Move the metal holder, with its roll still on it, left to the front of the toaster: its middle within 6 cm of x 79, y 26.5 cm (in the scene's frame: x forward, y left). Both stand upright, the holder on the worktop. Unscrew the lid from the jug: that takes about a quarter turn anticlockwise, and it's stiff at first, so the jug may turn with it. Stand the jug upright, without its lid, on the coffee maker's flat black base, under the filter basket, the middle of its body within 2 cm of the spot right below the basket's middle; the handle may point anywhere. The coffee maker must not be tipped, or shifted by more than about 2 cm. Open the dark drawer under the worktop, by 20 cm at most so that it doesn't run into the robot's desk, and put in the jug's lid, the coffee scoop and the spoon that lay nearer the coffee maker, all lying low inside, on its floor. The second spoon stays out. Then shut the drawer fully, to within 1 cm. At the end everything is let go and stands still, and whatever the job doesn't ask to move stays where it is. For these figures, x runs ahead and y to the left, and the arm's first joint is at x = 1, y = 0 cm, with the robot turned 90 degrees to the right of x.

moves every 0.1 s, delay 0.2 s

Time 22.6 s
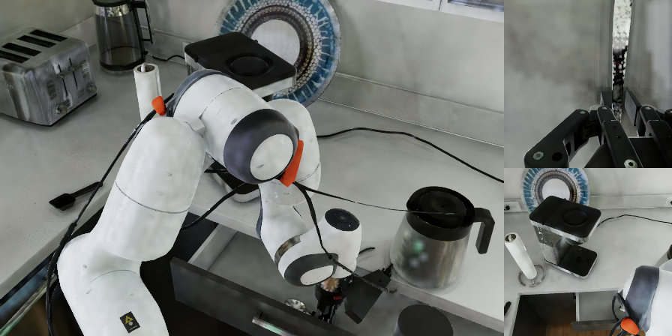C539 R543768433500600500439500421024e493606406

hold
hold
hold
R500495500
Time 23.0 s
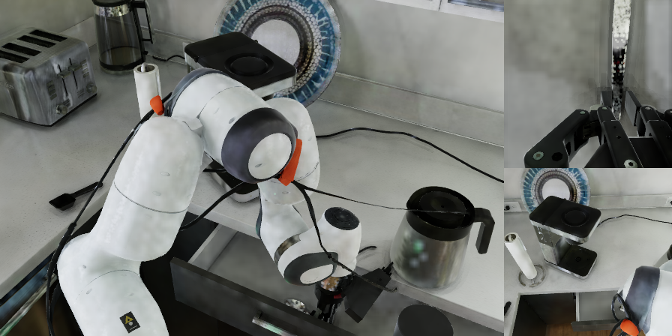C539 R543767433500600500439501421024e492605406

R500489500
R500472499
R499457499
R499438498
R497425498
R492421499498505500500
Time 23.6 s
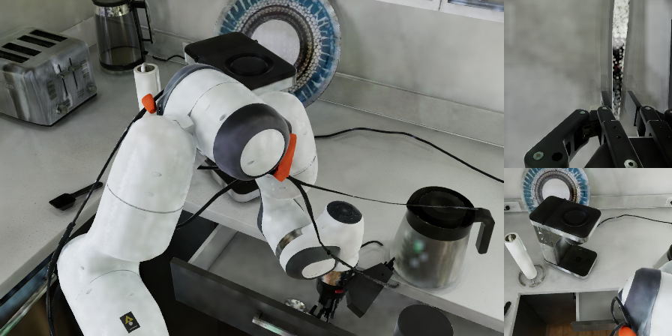C539 R544761434500600501439501421024e488601403

R486423501498511500500
R477433506498522500500
R470443511498531500500
R465452515498539500500
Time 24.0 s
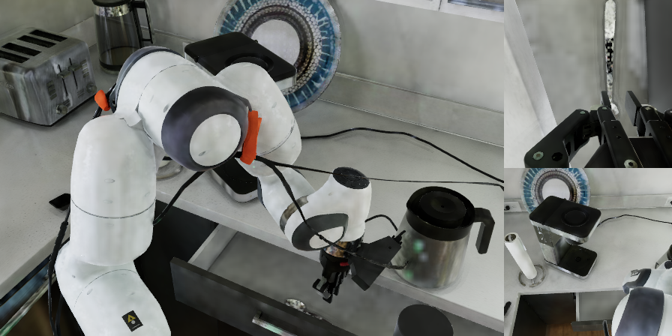C539 R543739435499600501434501424024e474591394

R462458517498544500500
R461460517498547499500
R461460518498549499500
R462459519498550499500
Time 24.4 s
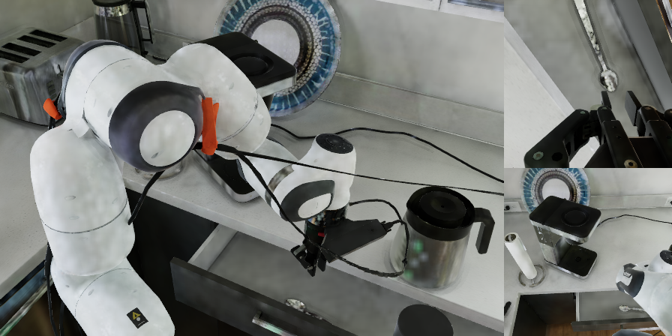C539 R533725441499600501411499454024e461585386

R462459519498550499500
R464459519498550499500
R464459519498550499500
R463459520499548499500
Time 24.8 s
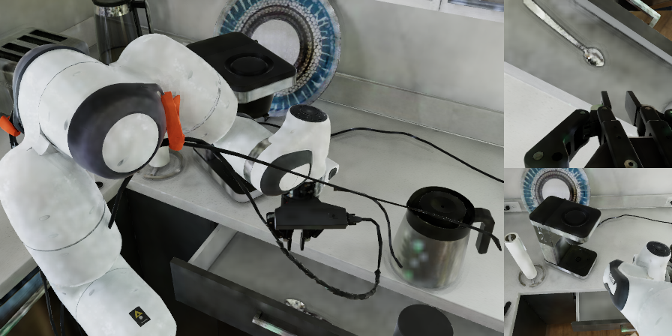C539 R520712448499600501400499509024e449583378

R462459523500546499500
R459457530502534499500
R457454536503523499500
R454450544505507499500
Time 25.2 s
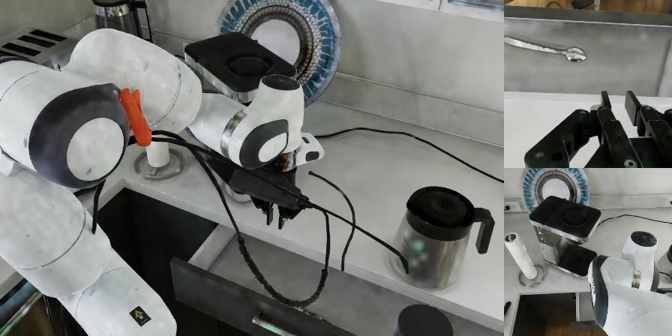C539 R511702454500600501412499547024e440582372

R452447550507496498500
R450446554508488498505
R450446556508484498505
R449447557508482498506
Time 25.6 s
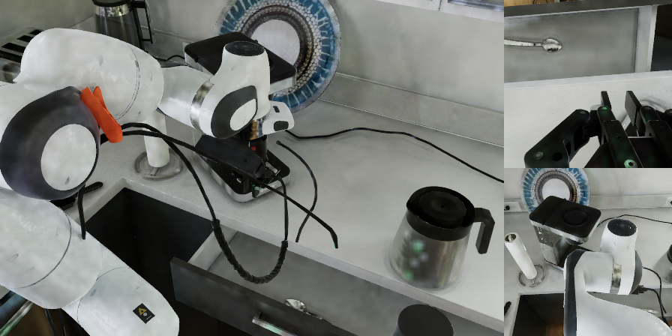C539 R497688466502600507415498552025e433583366

R450447557508481498500
R450448558507480498500
R451448558507479498500
R451448559507478499504
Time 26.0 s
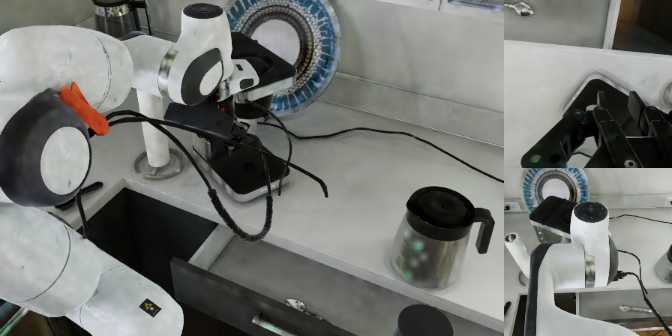C539 R479671484504598519406498533031e431584362

R451449561507478499500
R451452563507479499505
R451455565506480499500
R451464567506483500500
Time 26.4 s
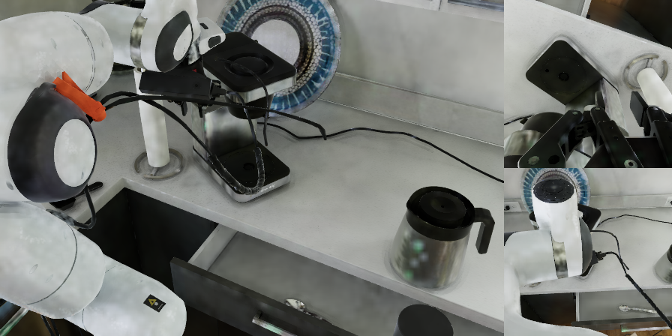C539 R465657496503596528401499514036e432584362

R453472568505486501500
R455484569505491501500
R457493571505495501500
R461499569505498501500
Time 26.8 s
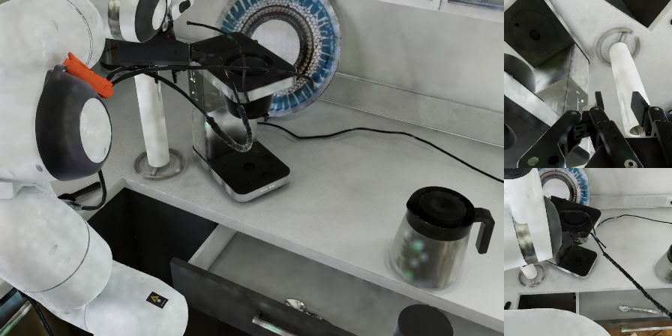C539 R449645511500593536400501498038e435583368

R464501565504500501500
R474501554503501501500
R482500544503501501500
R491499532502502501500
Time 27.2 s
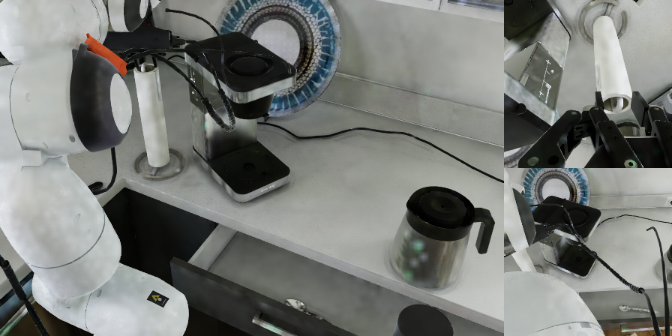C539 R436644526498592540400501493038e438583378

R497499524
R499498519
R500498516
R500499515
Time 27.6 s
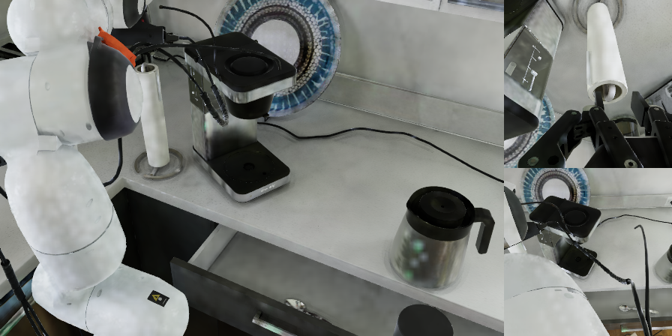C539 R433644531497591541400500493038e440583384

R500500514
R499501513
R500501510
R500501506
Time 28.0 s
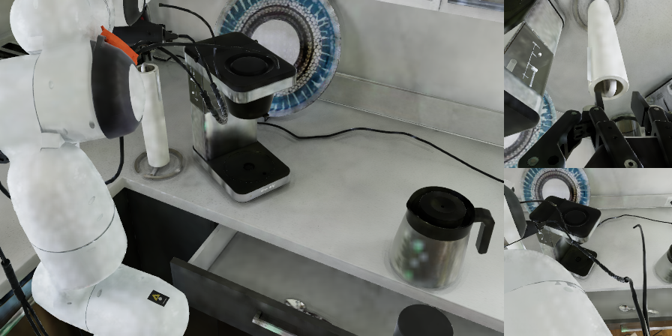C539 R433644533498591542400501494038e440583385

R501500502
hold
R501498498
R501498497
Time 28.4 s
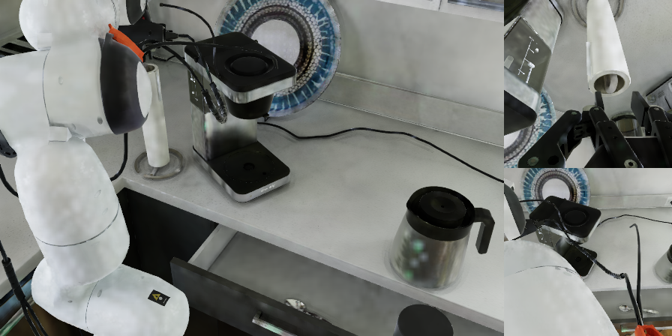C539 R433644536498591542400500495038e441584388

R501499497
R501499497
R501500497
R501500497
R501500497
R501500497
R500502498501503500500
R500504499501506500500
R499511503502514500500
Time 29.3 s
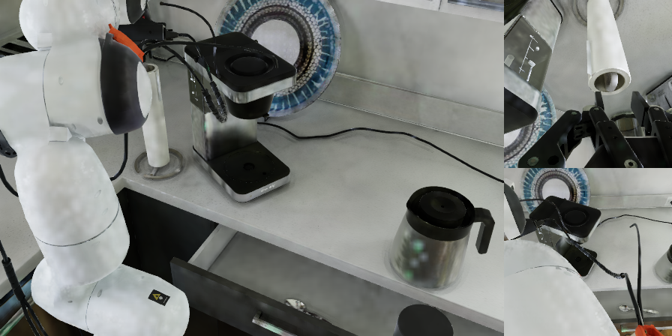C539 R433644536498591542400500495038e441584388

R497516507504520499500
R495522510504521500500
R494525512504520501500
R496525513503514501500
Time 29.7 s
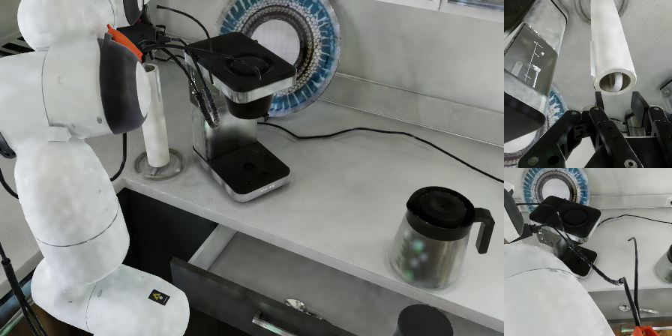C539 R434645537505590544400501509038e441584388

R499523513502508502500
R499518511501504502500
R499513509
R499508506
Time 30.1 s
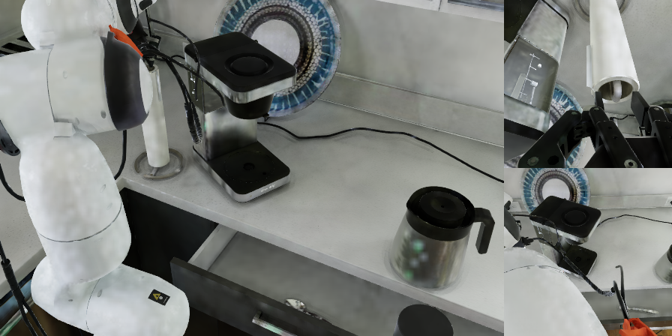C539 R433651539512588545403501523038e441584390

R498506505
R498505505500500501462
R498505505500500501462
R499505505500500501466
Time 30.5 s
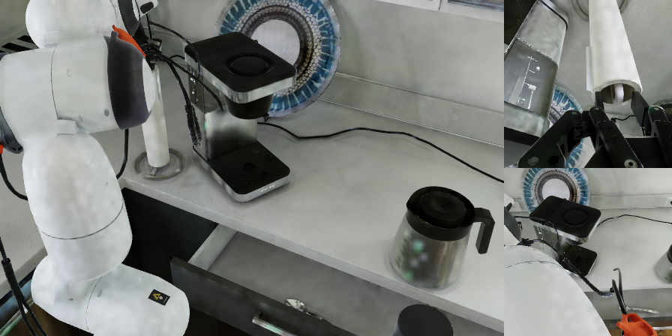C539 R433652539512588545403501524036e442584392

R500504504500500501475
R501502503500500500484
R501500502500500500490
R500500501500500500490
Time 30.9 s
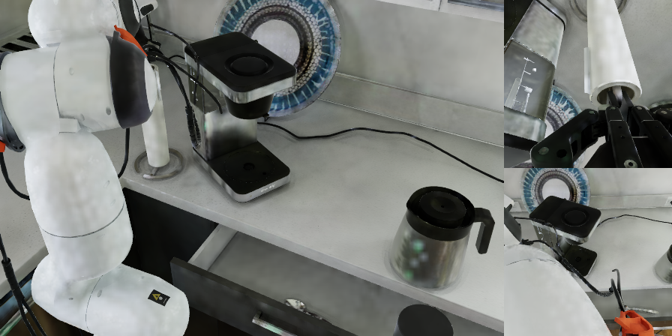C539 R433654540511588546403500524010e442585393

R500500501500500500490
R500497501
R500494501
R497489502
R493483503500498500490
R483478506500496500490
R475473509500495500490
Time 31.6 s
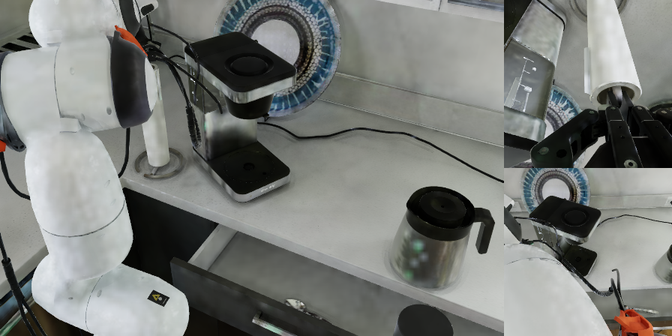C539 R432654541511588546403500524010e442585393

R464474514500492500490
R455477518500490499490
R449482521500489499490
R447486523500488499490
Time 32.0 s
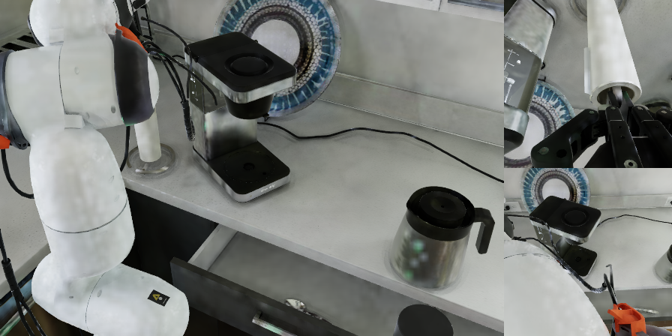C539 R426651543509588546402499520010e443585396

R446488525500488500490
R446488526500489500490
R446487526500489500490
R446486526500489500490
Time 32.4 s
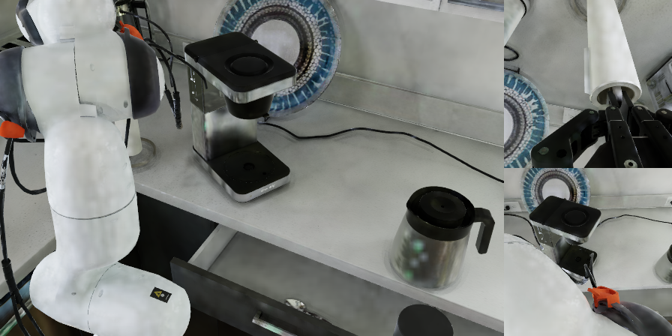C539 R410650549504588547400500508010e443588403

R445486526500489500490
R444486526500489500490
R443486526500488500490
R443486526500488500490
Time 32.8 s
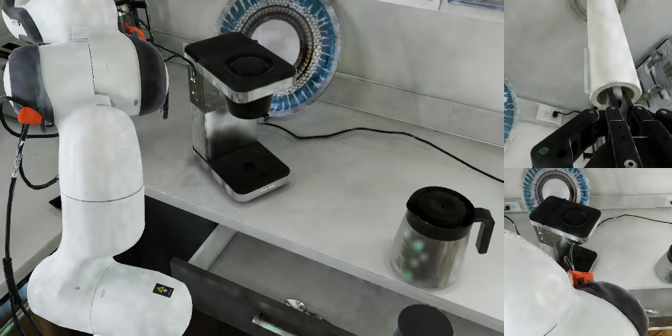C539 R395651555499588547400500498010e443593413

R444486526500487500490
R445486525500487499490
R451489523500488499490
R457492520501489499490
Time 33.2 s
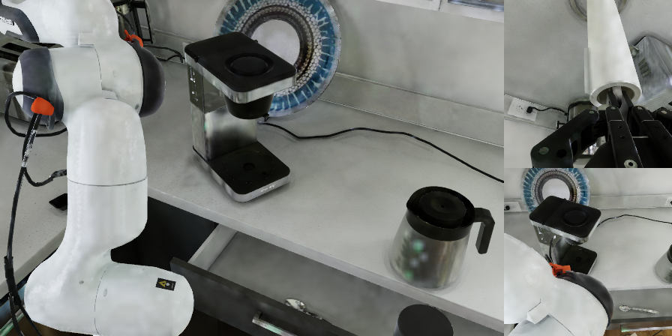C539 R380651561494589546401499488010e439600424

R468496515501492499490
R477499510501493499490
R485499505501495498490
R490502501501496498490
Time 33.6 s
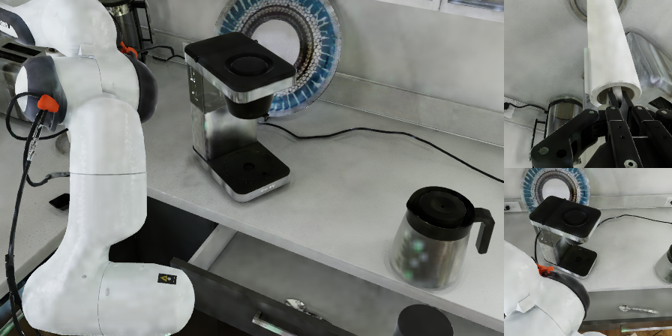C539 R369653567489589545402498481010e435609432

R491503498500496498490
R492503497500497498490
R492503497500497498490
R492503497500497498490
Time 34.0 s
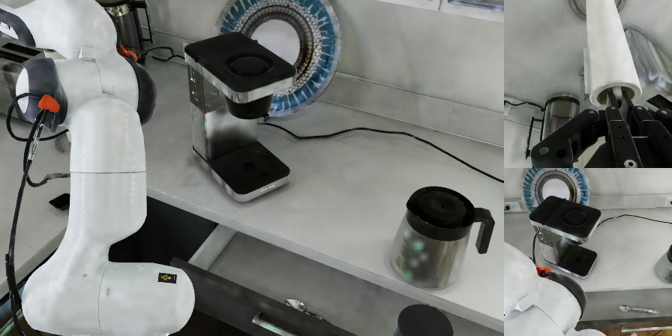C539 R368654568489588546402498480010e434610433

R492504497500497498529
R492504497500497498529
R493504498500497498528
R495500498500497499519
R498500497499498499511
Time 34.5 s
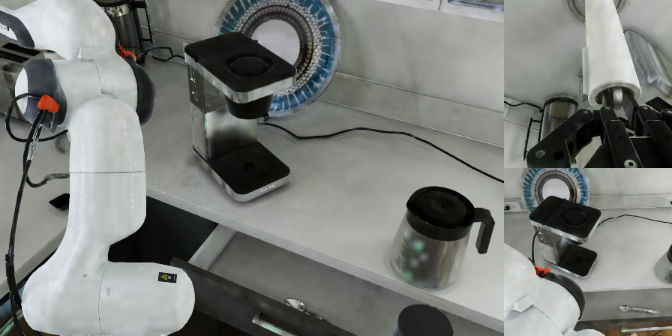C539 R367655568489588546402499479028e433611434

R500501498
R501500498
R501500498
R500500497
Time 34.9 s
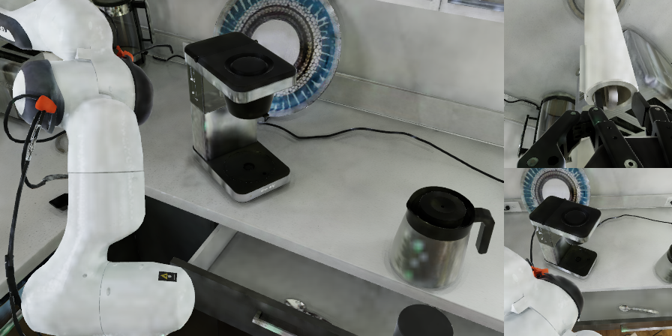C539 R366655568489588546403500477039e433611434

R500500497
R500500498
hold
hold
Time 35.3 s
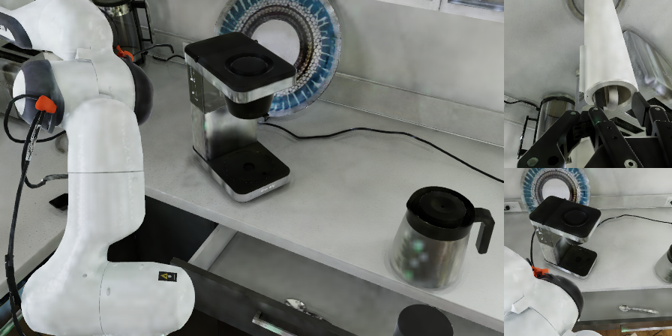C539 R366655568489588545403500477039e433611434

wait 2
R501495495
R502490492
R506483476
R512476462
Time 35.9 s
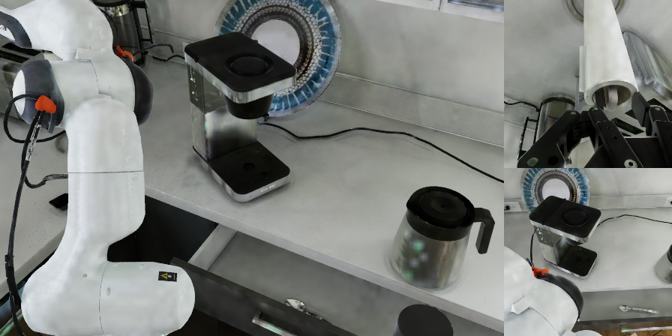C539 R366655567489589545403500477039e433610433

R520478440501501499506
R529484424502501498506
R534504416500505497507
R537525413498509496500
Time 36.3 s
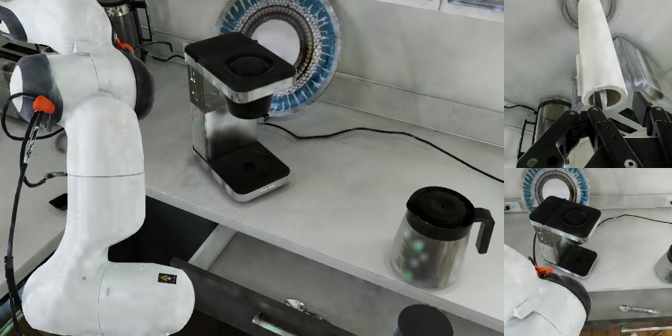C539 R366650560486589543403496476043e435604427

R535547421495516497500
R531561430493522498500
R526569440491526500500
R522571447490527501500
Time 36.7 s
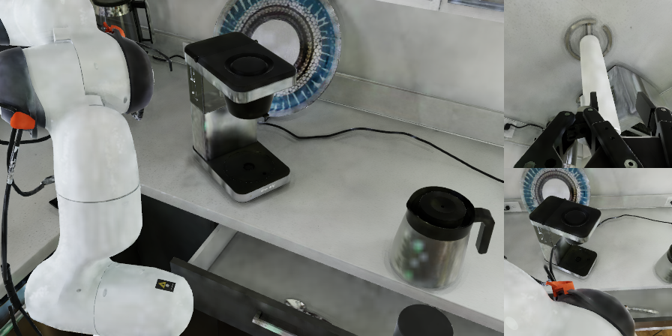C539 R372655538490592538401496483048e438591410

R520570452490528502500
R518568455490529502500
R516567456491529502500
R513566456490529503500
